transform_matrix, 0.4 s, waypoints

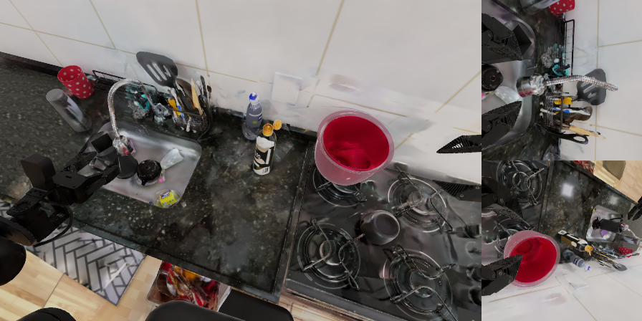R 494 -301 367, 20 65 -73, 96 3 28, 59. L 374 489 176, 91 5 -42, 6 -100 0, 69. Camera 163 8 815, 44 14 -89, 31 -95 0
right matrix: -0.207 0.958 0.198 0.494 0.756 0.029 0.653 -0.301 0.620 0.285 -0.731 0.367; gripper: 0.059
left matrix: 0.417 0.060 0.907 0.374 0.026 -0.998 0.054 0.489 0.909 0.001 -0.417 0.176; gripper: 0.069

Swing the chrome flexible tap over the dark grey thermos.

right matrix: -0.204 0.959 0.196 0.494 0.757 0.028 0.653 -0.301 0.621 0.282 -0.731 0.367; gripper: 0.060
left matrix: 0.424 0.069 0.903 0.380 0.029 -0.998 0.063 0.480 0.905 0.000 -0.425 0.174; gripper: 0.070
